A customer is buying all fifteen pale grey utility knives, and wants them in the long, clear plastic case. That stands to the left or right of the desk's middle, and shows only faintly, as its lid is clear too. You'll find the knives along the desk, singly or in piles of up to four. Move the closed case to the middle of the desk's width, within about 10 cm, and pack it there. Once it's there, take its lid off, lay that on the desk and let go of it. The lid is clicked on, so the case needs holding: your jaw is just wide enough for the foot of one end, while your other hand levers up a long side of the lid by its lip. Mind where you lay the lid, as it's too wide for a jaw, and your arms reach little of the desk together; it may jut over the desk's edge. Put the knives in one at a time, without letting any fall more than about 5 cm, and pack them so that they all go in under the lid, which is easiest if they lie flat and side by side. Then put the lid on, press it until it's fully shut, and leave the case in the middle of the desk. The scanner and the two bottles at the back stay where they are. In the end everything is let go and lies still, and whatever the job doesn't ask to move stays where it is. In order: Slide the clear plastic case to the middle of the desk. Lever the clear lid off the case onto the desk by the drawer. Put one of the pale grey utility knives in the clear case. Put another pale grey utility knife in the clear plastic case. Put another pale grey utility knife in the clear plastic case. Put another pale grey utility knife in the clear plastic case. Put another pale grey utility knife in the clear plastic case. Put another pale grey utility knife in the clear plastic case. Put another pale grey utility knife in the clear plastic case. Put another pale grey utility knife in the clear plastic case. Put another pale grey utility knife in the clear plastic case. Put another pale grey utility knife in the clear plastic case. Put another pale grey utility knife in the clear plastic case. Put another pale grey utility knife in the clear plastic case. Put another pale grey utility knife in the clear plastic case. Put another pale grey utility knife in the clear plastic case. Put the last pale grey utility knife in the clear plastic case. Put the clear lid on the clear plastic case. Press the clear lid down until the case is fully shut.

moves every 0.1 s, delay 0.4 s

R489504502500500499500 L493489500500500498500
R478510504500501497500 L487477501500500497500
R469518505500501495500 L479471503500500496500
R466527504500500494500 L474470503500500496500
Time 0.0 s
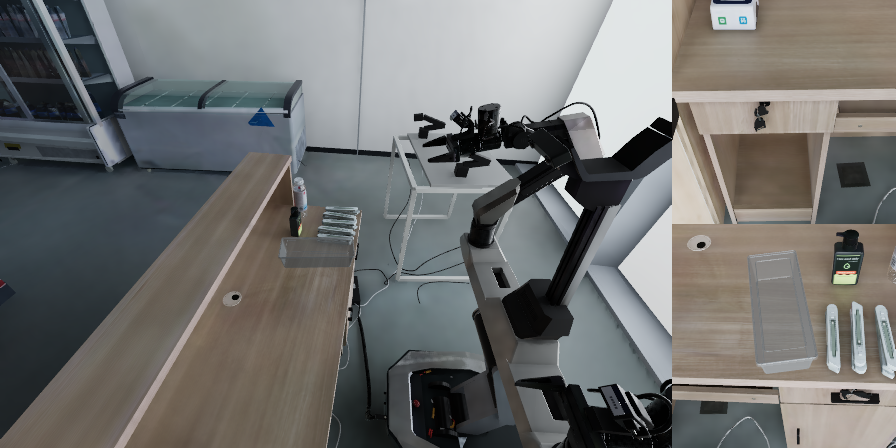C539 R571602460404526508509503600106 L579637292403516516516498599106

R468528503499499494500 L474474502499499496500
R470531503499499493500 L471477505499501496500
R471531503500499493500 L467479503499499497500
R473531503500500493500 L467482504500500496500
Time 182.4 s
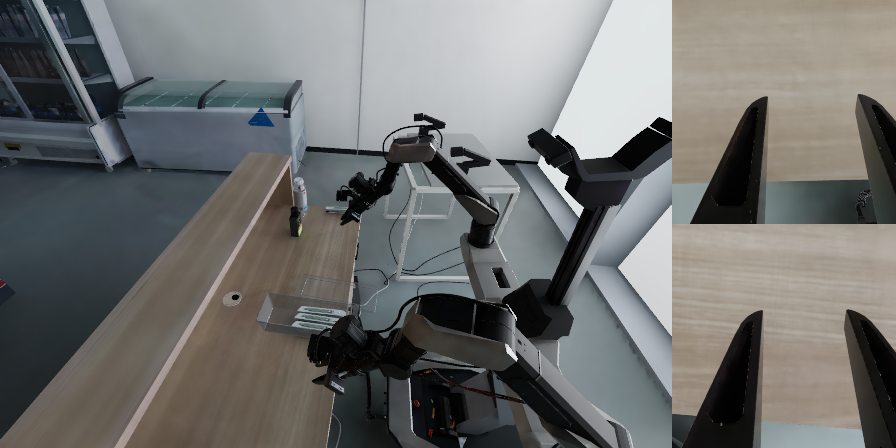C539 R509693488436577503505500600030 L491685332430571512517500599033

R506501542
R506501541500500500500
R506502541500500500505
R506503541500500500505
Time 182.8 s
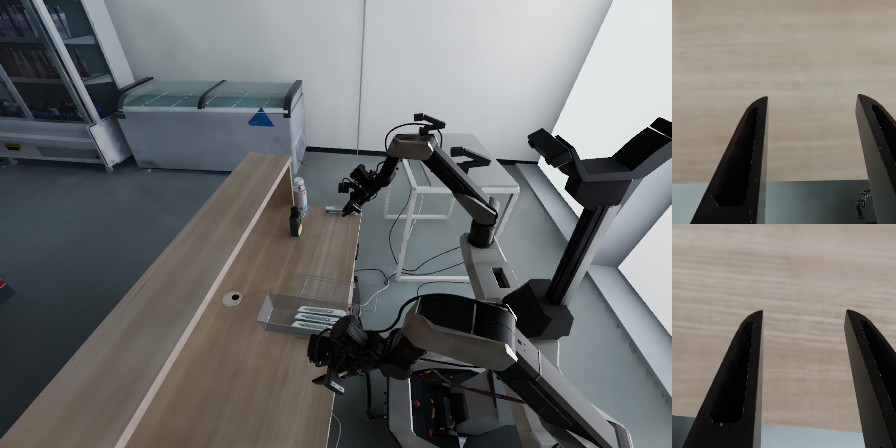C539 R511693505436577503505500600030 L491685332430571512517500599033

R506504538
R505504526
R504508520
R503509516
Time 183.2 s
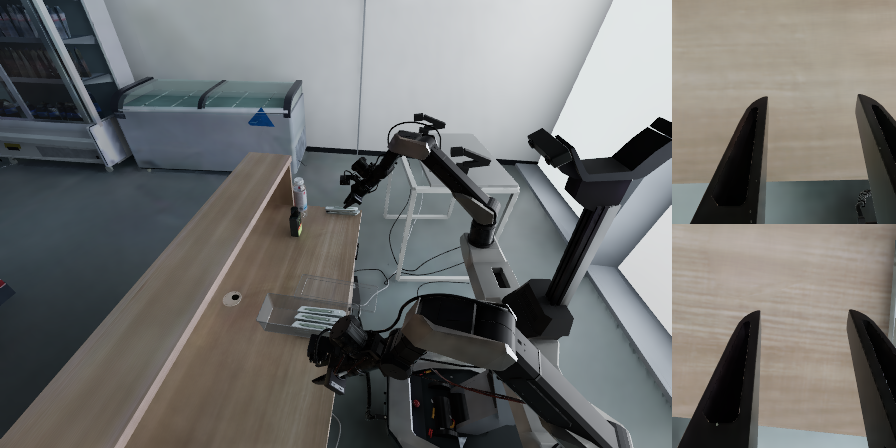C539 R512692517436577502503500600032 L491685332430571512517500599033

R503510515
R504509514
R503507512
R502506510
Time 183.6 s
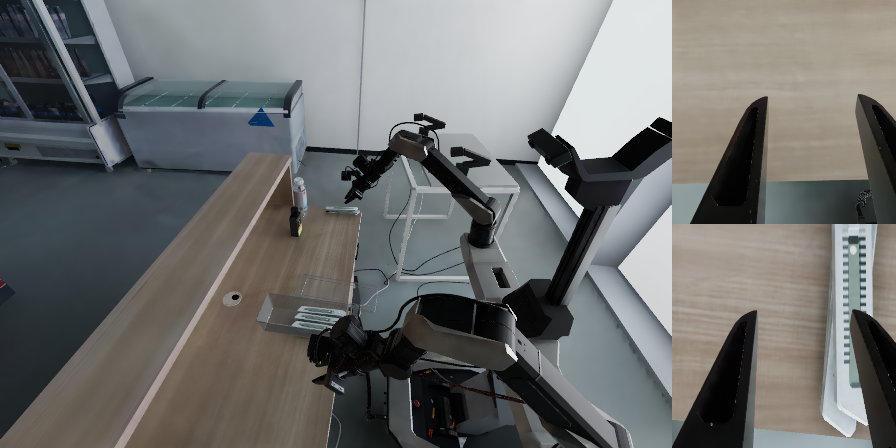C539 R514694528436576502503500600034 L491685332430571512517500599033

R502505509
R503505508
R503505508
R502504508
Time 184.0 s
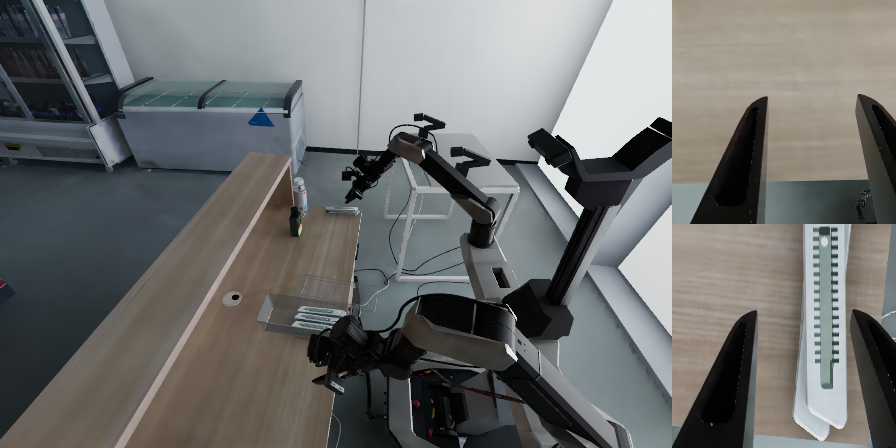C539 R514696533436577502504500600034 L491685332430571512517500599033

R501502505
R501501502
hold
hold
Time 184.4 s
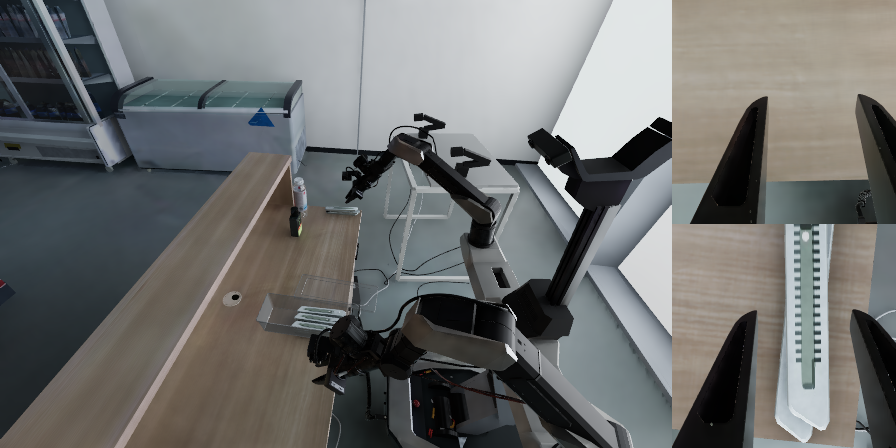C539 R515698536436577502504500600034 L491685332430571512517500599033

R503509501
R505517501
R506527501
R506531500
R504528499
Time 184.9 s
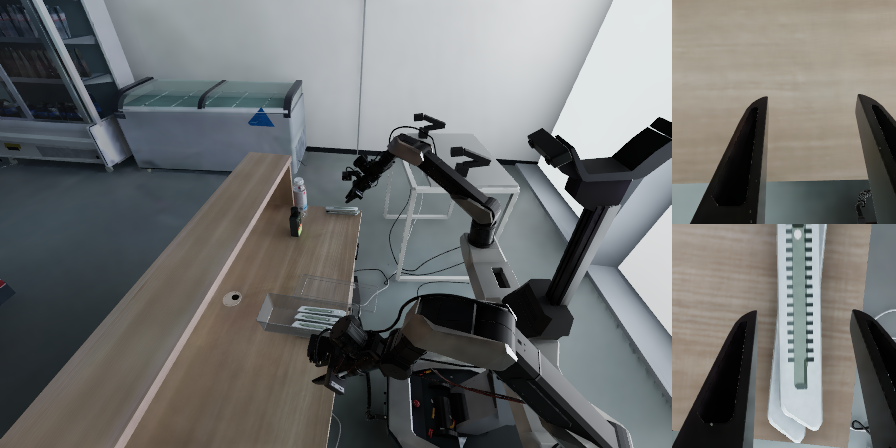C539 R515698536436577502504500600034 L491685332430571512517500599033

R503523499
R502513499500500500465
R501506499500499500465
R500501500500500500479
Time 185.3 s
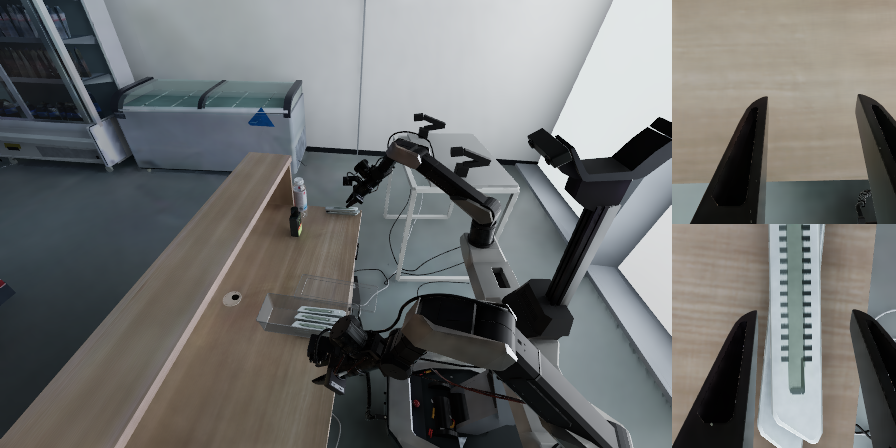C539 R516706537436576502504500600034 L491685332430571512517500599033

R500500500500500500479
R500500500500500500479
R500484495
R499468491
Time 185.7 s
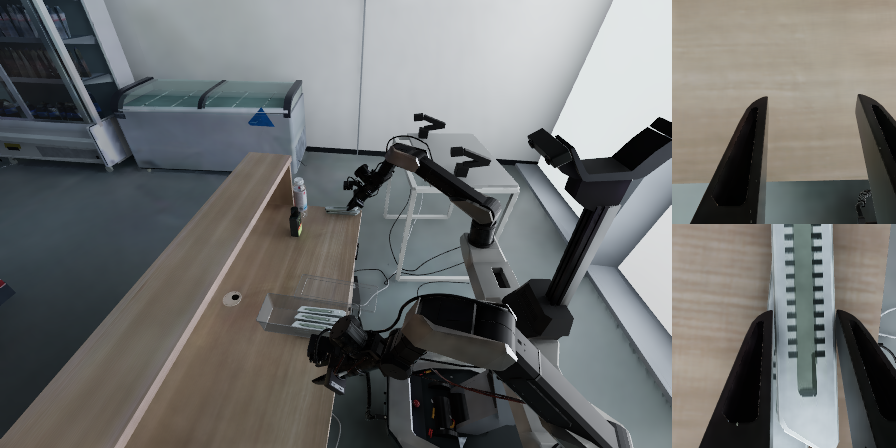C539 R517711537436577502503500600022 L491685332430571512517500599033

R496465479
R489466472502500503490
R489474464
R491479461
R491480462
